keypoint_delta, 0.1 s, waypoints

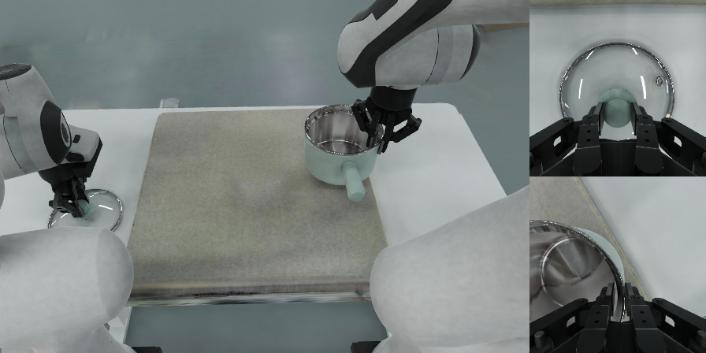R 220 544 590, -2 100 0, 88 2 -48, 12. L -405 673 543, 0 100 -1, 2 -1 -100, 30. Camera 722, -1 74 68, 100 1 0

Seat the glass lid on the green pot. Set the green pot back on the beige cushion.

R447494513504500499483500510 L499501499501500530502499470
